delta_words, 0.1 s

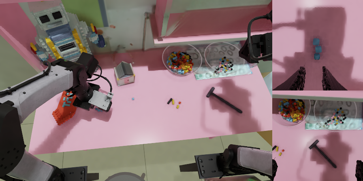R 348 397 311, -6 88 48, 99 0 11, 94. L -174 662 251, 8 100 -4, -32 -1 -95, 24. Camera 704, 0 90 43, 100 0 0

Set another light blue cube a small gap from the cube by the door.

R right 0 L right 2 down 5 near 5 cw 1 tipright 2 open 1
